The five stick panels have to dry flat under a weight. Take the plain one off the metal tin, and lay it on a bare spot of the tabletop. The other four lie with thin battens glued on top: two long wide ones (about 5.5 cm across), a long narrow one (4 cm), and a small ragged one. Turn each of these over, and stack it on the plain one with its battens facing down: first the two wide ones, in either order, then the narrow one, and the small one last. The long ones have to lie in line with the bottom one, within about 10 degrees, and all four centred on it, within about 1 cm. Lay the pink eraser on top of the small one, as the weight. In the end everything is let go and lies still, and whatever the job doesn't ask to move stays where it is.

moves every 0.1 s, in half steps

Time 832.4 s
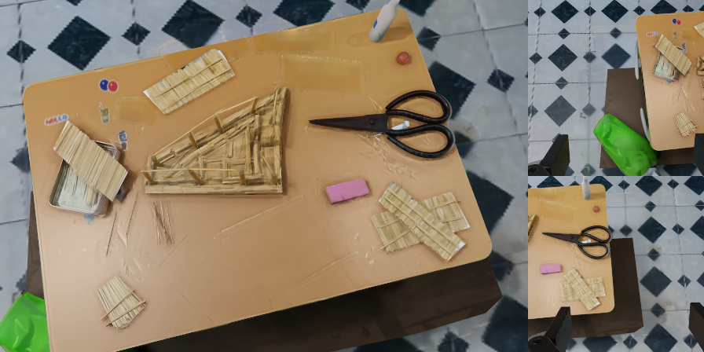C573 R588578272492588547598499518087 L410581239495588547599497515088

L505510507500498500471
L510518515498498500471
L524544537494492497471
L534562552493490495487
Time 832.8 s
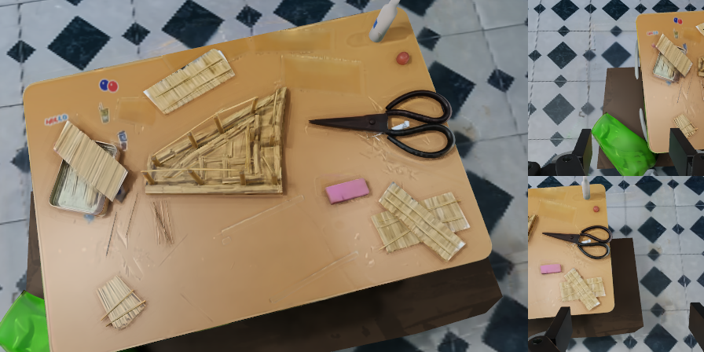C573 R588578272492588547598499518087 L412586243495589545598497518058

L548588570489482493500
L554598577487478492500
L559606583483472492500
L557606583481470492500
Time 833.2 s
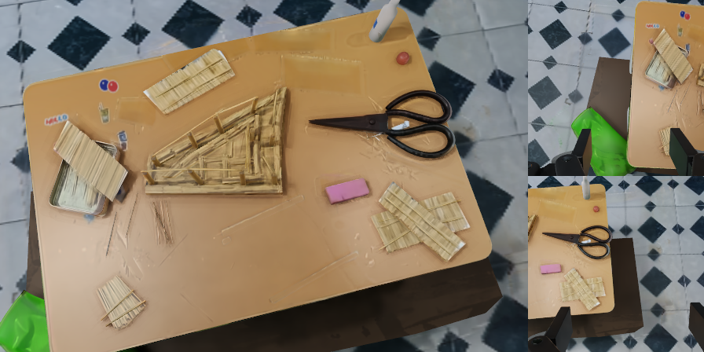C573 R588578272492588547598499518087 L421601255494593537595494530058

L557604583479468490500
L557602583479468490500
L557600583479468490500
L557600583479468491500
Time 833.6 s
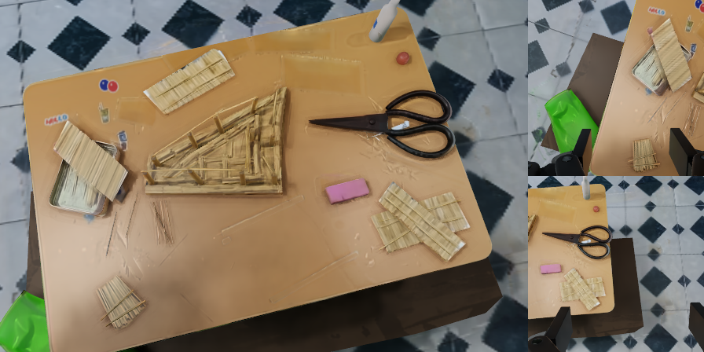C573 R588578272492588547598499518087 L432622272494598521585494552058

L555600583481468490500
L557600585481468490500
L557604585483470490500
L559606585481472492500
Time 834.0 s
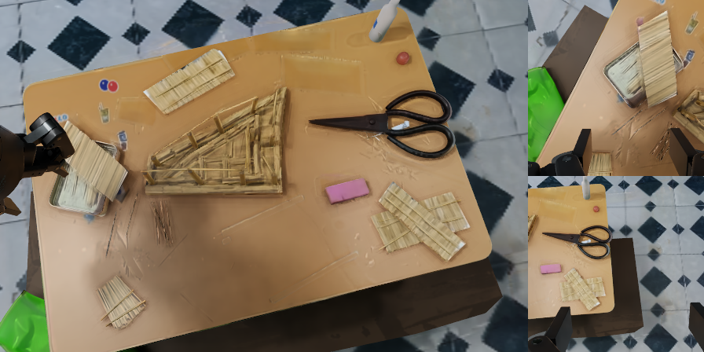C573 R588578272492588547598499518087 L442641287497600508573497568058

L554612577485476494500
L548614570487478494500
L531604546493486495500
L519588528494492497500
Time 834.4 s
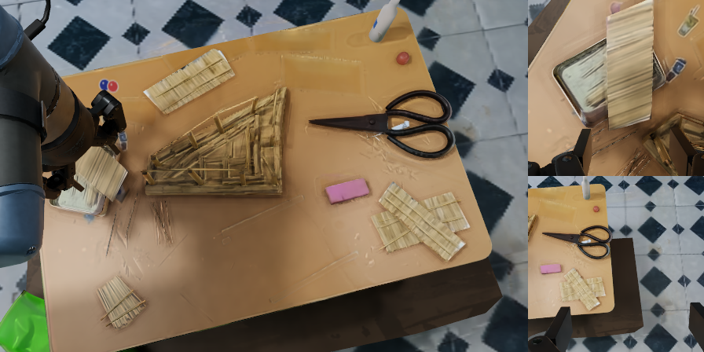C573 R588578272492588547598499518087 L450659297500600501565500576058

L507556509
L504536502
L500512500
L500506500
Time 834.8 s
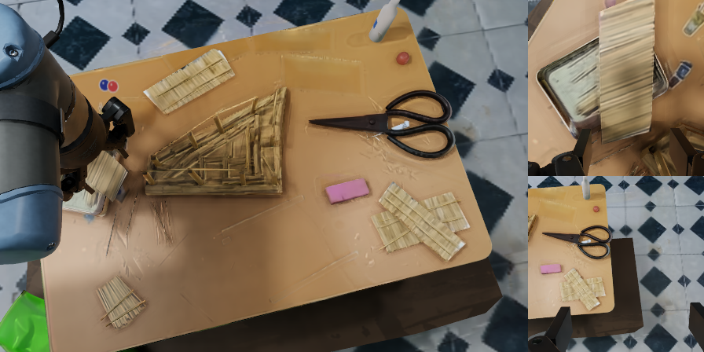C573 R588578272492588547598499518087 L451666299500600500564501577058

hold
hold
L498514502
L494526503
L494542503
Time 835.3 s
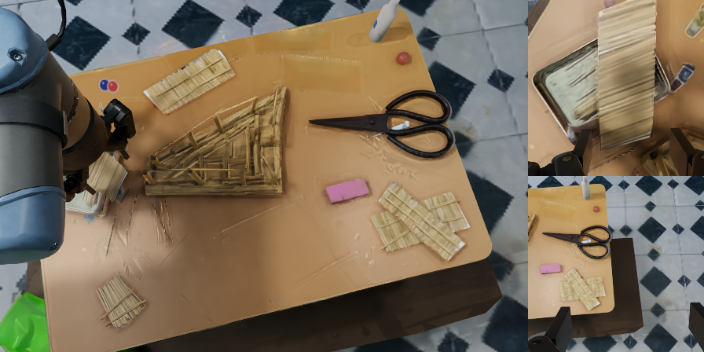C573 R588578272492588547598499518087 L450669299500600500564501577058

L494548501
L498540500
L498526500
L498510500500500498478
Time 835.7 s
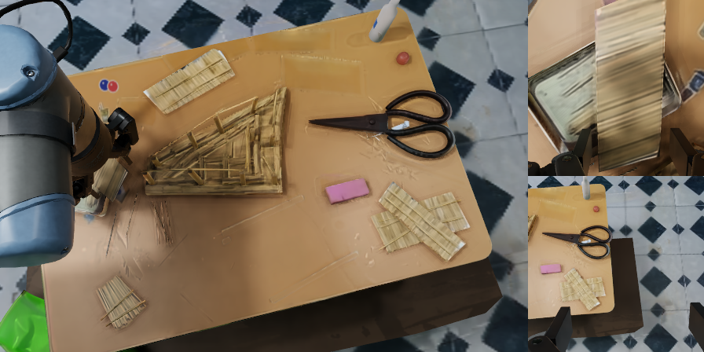C573 R588578272492588547598499518087 L450676299500600499564501577058

L498506500500500498478
L498500500500500500478
L500500500500500500491
L500500500500500500491
